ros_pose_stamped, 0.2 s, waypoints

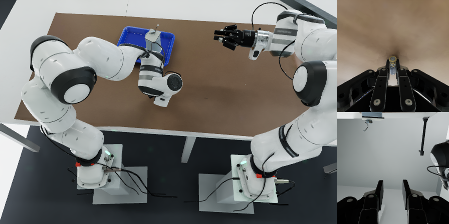R 495 -154 309, 9 100 0, -100 9 -1, 30. L 347 121 16, 38 28 -88, -59 80 0, 14. Camera -293 27 1073, 44 2 -90, 6 -100 1
right_pose: {position: {x: 0.4949, y: -0.1540, z: 0.3091}, orientation: {x: -0.480, y: 0.520, z: 0.476, w: 0.523}}
right_gripper: {position: 0.0303}
left_pose: {position: {x: 0.3474, y: 0.1214, z: 0.0160}, orientation: {x: -0.303, y: 0.921, z: 0.078, w: 0.234}}
left_gripper: {position: 0.0139}

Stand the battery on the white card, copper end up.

right_pose: {position: {x: 0.4952, y: -0.1540, z: 0.3091}, orientation: {x: -0.480, y: 0.520, z: 0.476, w: 0.523}}
left_pose: {position: {x: 0.3467, y: 0.1215, z: 0.0201}, orientation: {x: -0.303, y: 0.921, z: 0.078, w: 0.233}}
left_gripper: {position: 0.0000}
